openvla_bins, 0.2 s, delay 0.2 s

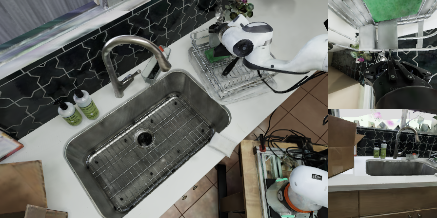R 268 -420 1045, -7 -57 82, -100 9 -2, 4. Camera 1151, 1 -46 -89

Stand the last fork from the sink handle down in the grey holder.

128 128 128 128 128 129 75
